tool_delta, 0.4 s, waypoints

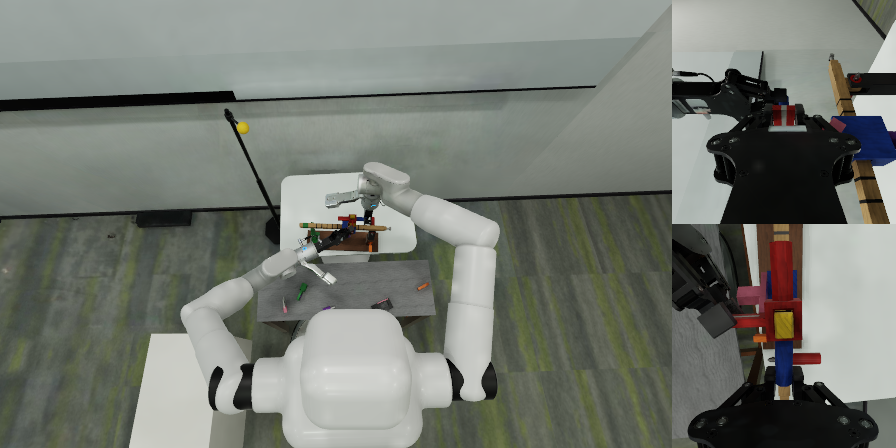R 89 1104 472, -1 100 3, 6 -3 100, 13. L 29 1114 427, 88 1 48, -1 100 0, 22. Camera 1368, -2 93 38, 100 2 0

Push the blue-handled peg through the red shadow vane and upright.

R504500500500500500494 L497500499500500500493
